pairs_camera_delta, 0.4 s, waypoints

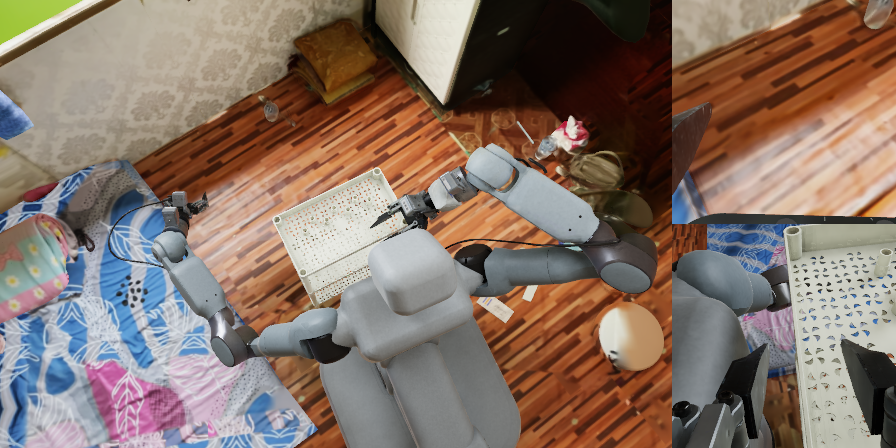R 100 24 1197, -78 48 40, -41 -87 26, 43. L -503 -110 1750, -1 -61 79, 100 -2 0, 101. Camera 2017, -2 -28 -96

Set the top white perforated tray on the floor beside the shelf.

R: position x=-50 y=+38 z=+36 rotation rx=+3.3 ry=+6.1 rz=-4.5 grip=-1
